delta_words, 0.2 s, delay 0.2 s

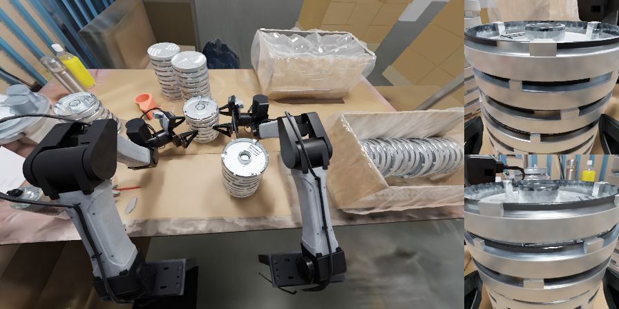R -48 461 473, -100 4 5, 5 0 100, 98. L -167 467 437, 76 7 65, 65 -1 -76, 97. Camera 548, 2 84 54, 100 -3 0

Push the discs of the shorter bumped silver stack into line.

R left 23 down 2 near 23 tipnear 1 ccw 6 close 6 L right 24 up 4 near 12 tipaway 1 cw 6 close 9
